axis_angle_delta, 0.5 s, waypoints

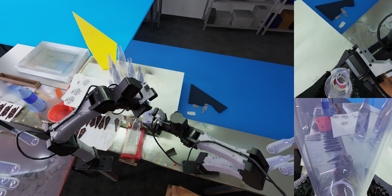R 183 1 235, 41 87 -26, 90 -43 0, 62. L 185 -2 366, 35 -59 -72, -86 -51 0, 27. Camera -180 -20 960, 57 4 -82, 5 -100 -1

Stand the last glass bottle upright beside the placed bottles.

right position: 0.0 0.0 -0.1; rotation: -0.82 0.58 -0.01 0.3; gripper: 2.1
left position: 0.0 -0.1 0.1; rotation: -0.86 -0.50 0.01 0.2; gripper: 4.3
